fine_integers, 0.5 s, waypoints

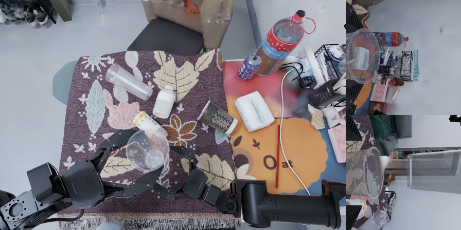R 263 92 118, 53 84 -6, 85 -53 0, 108. L 262 76 335, 46 -87 -21, -88 -47 2, 79. Camera 188 37 761, 33 -2 -94, -6 -100 0
26262,9158,11821,-16651,-9150,-15688,10780,26225,7571,33499,17499,-10266,14012,7928

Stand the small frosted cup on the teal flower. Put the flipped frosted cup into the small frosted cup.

22264,2736,16789,-16651,-9150,-15688,10780,26239,7442,23651,17505,-10256,13999,6363
